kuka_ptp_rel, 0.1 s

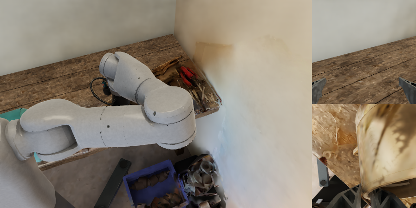R joints -26 29 11 -131 34 54 54, 188 -390 102, 3 4 -100, 67 -74 -1, 7. L joints 155 -46 -161 -92 -58 4 -71, 260 499 221, 84 -48 -26, -50 -87 -1, 83. Camera -357 -321 846, 57 -22 -79, -37 -93 0

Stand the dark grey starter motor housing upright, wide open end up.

R: PTP_REL {A1 -16.39, A2 2.55, A3 17.04, A4 0.61, A5 17.09, A6 0.13, A7 -12.51}
R: GRIP(0.0)
